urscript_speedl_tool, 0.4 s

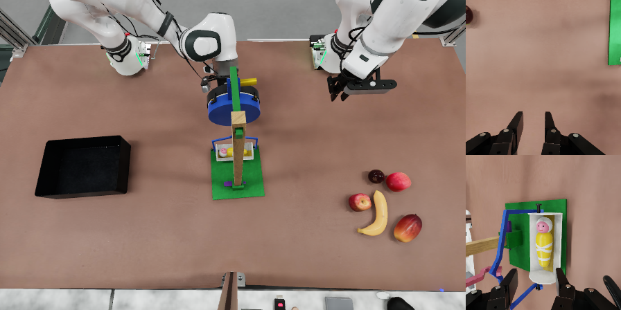R -17 768 418, 8 79 -61, -6 61 79, 50. L 338 623 423, 0 100 1, -100 0 -1, 29. Camera 939, -1 94 33, 100 2 0

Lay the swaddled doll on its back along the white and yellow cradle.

speedl(in_tool([0.000, 0.000, -0.020, 0.00, 0.00, 0.00]), a=5) # right
rq_move(111) # right
speedl(in_tool([0.000, 0.000, 0.000, 0.00, 0.00, 0.00]), a=5) # left
rq_move(174) # left
